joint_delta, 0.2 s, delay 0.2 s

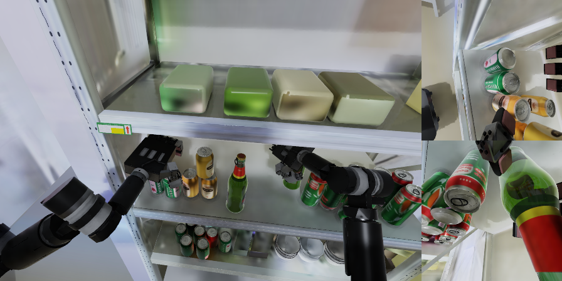R joints 134 -95 -86 -88 7 62 -68, 686 -356 132, 24 17 -96, 85 -51 12, 45, tips -34 88 163, -8 159 184, -33 165 146, -33 173 110. L joints 23 78 145 107 5 -73 136, 616 136 161, 34 -80 -50, -85 -49 20, 105, tips -29 -94 161, 26 -205 204, 19 -229 178, 19 -247 147. Torso joints 161. Base. Camera 105 0 685, 81 -1 -59, 0 -100 1

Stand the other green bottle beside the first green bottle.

R466511510412716643308498t500500500i500500500m500500500r500500500 L500500500500500500500499t500500500i500500500m500500500r500500500 B500500500
